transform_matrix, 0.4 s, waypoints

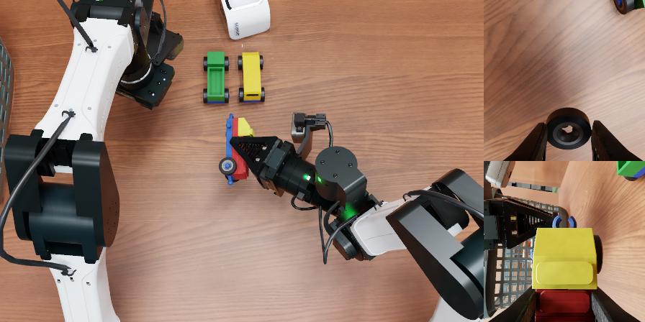R 327 39 115, 54 82 -18, -1 -22 -98, 31. L 424 187 112, 5 -5 -100, -47 -88 2, 27. Camera 24 60 916, 33 -3 -94, -4 -100 2
right matrix: 0.842 -0.007 0.540 0.327 -0.529 -0.215 0.821 0.039 0.110 -0.977 -0.185 0.115; gripper: 0.031
left matrix: 0.884 -0.465 0.050 0.424 -0.463 -0.885 -0.050 0.187 0.067 0.021 -0.997 0.112; gripper: 0.027

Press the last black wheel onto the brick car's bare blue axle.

right matrix: 0.841 -0.008 0.541 0.327 -0.530 -0.214 0.821 0.039 0.109 -0.977 -0.185 0.115; gripper: 0.000
left matrix: 0.955 -0.296 0.024 0.373 -0.286 -0.939 -0.191 0.094 0.079 0.176 -0.981 0.172; gripper: 0.024
